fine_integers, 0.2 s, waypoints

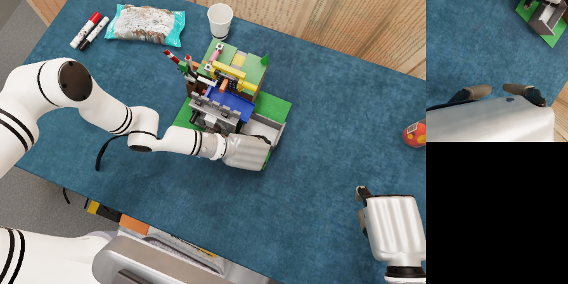R 291 -302 186, 32 19 -93, 79 48 38, 16, tips -4 77 124, -2 119 130, -9 86 77, -27 86 72, -46 90 69. L 355 -58 18, 36 0 -93, 7 -100 2, 29, tips -1 70 134, 0 123 142, 10 86 85, 28 87 81, 46 93 78. Camera 132 -46 767, 28 11 -95, 39 -92 0
29134,-30217,18594,14277,25336,4892,1625,-389,7683,12355,-195,11850,13009,-894,8603,7710,-2676,8557,7207,-4578,9045,6882,35544,-5754,1825,30744,1081,5791,2868,-141,7015,13415,-18,12261,14154,974,8576,8510,2767,8705,8065,4627,9330,7784

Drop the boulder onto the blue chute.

29112,-30217,18585,14279,25326,4867,2363,-390,7724,12340,-191,11804,12990,-892,8604,7703,-2675,8557,7206,-4577,9045,6882,35631,-5731,1814,30810,1072,5806,0,-141,7265,13352,-9,11957,14054,974,8577,8509,2767,8705,8064,4629,9330,7790
